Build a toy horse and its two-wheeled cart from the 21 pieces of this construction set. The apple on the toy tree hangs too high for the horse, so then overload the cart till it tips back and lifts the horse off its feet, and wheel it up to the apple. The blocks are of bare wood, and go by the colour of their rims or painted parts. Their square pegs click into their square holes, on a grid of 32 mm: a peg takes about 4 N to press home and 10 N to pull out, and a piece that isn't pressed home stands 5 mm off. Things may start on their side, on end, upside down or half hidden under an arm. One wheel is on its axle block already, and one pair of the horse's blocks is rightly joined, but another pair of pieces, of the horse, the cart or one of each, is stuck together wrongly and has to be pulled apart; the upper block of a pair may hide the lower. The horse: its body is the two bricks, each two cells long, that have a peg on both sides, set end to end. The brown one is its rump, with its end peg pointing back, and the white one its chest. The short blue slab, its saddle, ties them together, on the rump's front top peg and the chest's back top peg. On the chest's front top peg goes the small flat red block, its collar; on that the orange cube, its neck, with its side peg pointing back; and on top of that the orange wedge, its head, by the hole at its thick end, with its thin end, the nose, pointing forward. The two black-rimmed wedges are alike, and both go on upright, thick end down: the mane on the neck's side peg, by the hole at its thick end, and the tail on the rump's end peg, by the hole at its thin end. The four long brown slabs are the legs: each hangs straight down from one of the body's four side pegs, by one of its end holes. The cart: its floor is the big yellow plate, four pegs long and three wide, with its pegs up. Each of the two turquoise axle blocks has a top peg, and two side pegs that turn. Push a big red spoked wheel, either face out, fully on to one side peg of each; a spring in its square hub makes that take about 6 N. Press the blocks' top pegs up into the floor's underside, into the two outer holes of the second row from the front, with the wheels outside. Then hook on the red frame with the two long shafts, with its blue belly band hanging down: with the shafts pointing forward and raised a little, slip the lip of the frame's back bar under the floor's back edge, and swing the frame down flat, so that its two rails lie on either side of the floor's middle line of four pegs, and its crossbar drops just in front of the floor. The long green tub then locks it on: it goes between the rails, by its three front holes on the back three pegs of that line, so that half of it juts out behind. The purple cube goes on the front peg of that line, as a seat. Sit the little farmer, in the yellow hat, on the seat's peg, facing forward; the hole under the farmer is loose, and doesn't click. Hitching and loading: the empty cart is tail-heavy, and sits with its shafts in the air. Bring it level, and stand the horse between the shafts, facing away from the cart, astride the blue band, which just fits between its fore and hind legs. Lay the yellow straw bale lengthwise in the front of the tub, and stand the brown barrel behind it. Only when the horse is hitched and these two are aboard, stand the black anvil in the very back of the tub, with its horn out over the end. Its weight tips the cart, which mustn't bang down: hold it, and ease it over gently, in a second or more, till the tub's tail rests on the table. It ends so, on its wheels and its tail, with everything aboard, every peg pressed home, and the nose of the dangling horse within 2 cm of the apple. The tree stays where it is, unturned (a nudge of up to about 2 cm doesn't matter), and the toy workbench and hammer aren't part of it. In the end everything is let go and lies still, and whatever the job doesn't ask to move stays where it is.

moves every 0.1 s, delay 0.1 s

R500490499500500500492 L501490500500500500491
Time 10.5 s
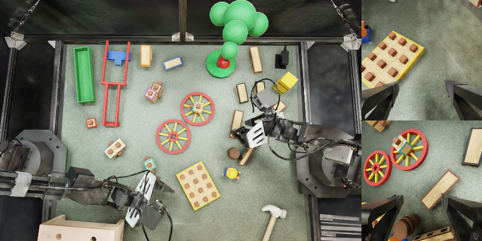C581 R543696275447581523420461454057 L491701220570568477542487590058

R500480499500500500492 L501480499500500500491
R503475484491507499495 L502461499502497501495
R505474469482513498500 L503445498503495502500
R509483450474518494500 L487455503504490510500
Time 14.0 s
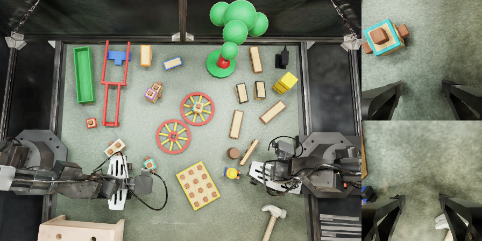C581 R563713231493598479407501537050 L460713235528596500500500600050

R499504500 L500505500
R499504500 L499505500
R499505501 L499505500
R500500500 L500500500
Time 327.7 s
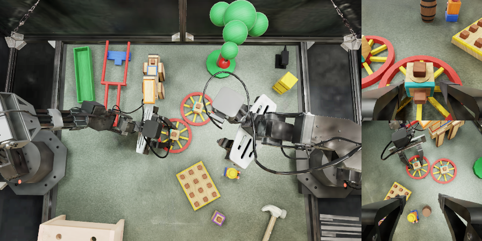C581 R524649267456589512449487415048 L494711270584552483520499598044

L514476496
L520468495
L522463485501502497500
L520460479501502496500
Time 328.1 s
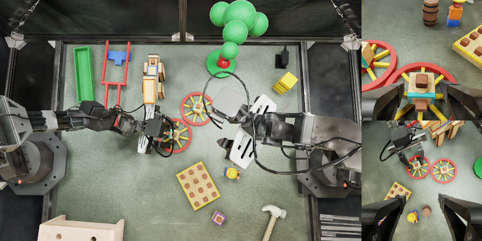C581 R524649267456589512449487415048 L496706270583554484519501598044

L516453470501503494500
L512447467501504492500
L504435472503505489500
L494429477504505487500
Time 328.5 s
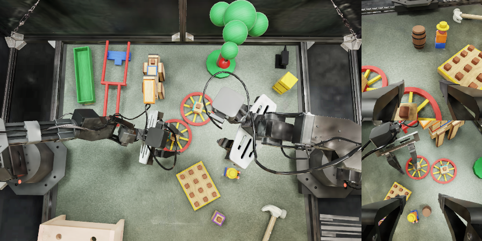C581 R524649267456589512449487415048 L500689260586548482522498598044

R485510501501497504505 L485426495508505485500
R470521501503494508505 L479428511510504483500
R457538501504491512500 L476435530512502484500
R450547501505489515500 L475439544513499484500
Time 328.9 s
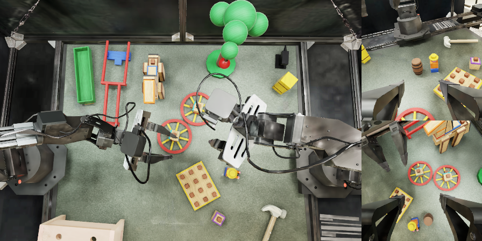C581 R515654267448584512456486411053 L493665262593533482525483595044

R452552501507489516500 L476445551515497486500
R458552501507490517500 L477447552515495487500
R466549501508491517500 L480447553515493488500
R472546503509493517500 L483443555515492488500
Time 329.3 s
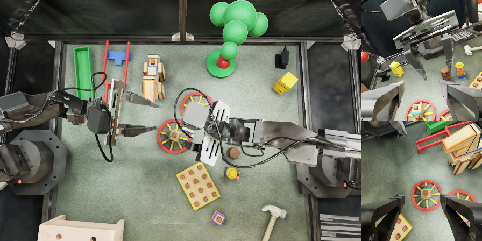C581 R499671268430571511472487405053 L484648281597521492515464592044

R480543503510495517500 L484441555514491488500
R487541505511495516500 L484438554514490488500
R494538504512496515500 L484436553513489488500
R500538506511498513500 L484434551513489487500
